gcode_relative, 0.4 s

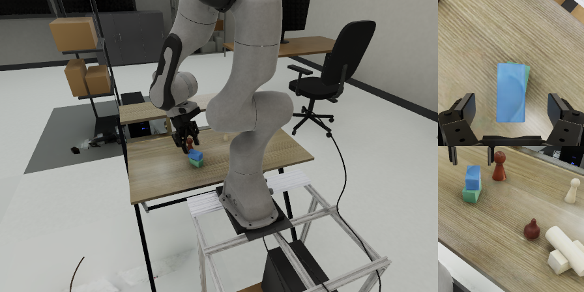R 267 119 81, -28 -23 -93, -65 76 0, 66. Camera -562 304 663, 77 -29 -57, -35 -94 0

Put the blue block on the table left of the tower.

G91 G1 X-0.6 Y0.1 Z-0.1 A0.1 B0.0 C-0.1 S66.2
